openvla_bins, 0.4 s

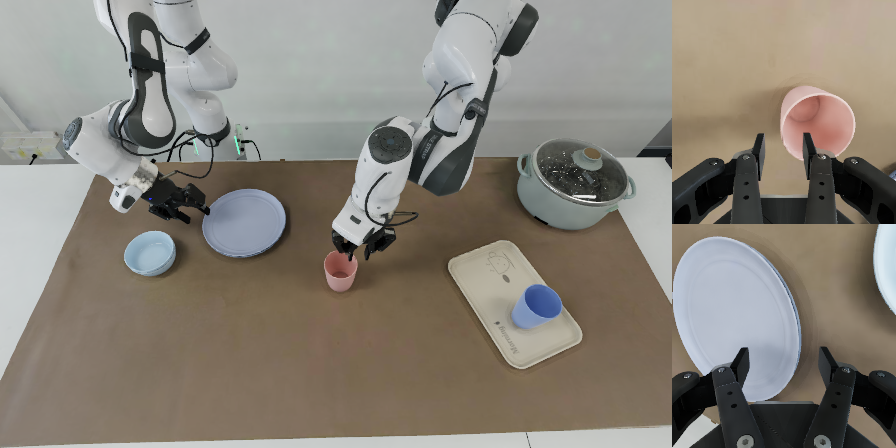R -370 -22 1015, 46 46 76, -88 33 33, 66. L 51 71 871, -9 57 82, -99 3 -14, 36. Camera 892, 1 -57 -82

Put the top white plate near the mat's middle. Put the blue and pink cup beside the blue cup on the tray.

128 132 135 128 128 128 193 128 128 128 128 128 128 105
